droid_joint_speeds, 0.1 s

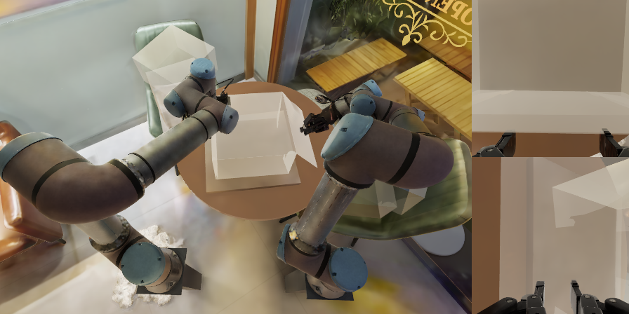R joints 64 -67 99 -94 -55 -40, 566 -258 123, -8 67 -73, -8 73 68, 30. L joints 58 -82 101 -107 -87 -128, 516 154 196, -1 7 -100, -99 -12 0, 88. Camera -84 6 1015, 50 3 -87, 3 -100 -2

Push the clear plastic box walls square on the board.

[0.11, -0.07, 0.07, -0.08, 0.06, 0.12, 0.66, 0.00, 0.00, 0.00, 0.00, 0.00, 0.00, 0.00]
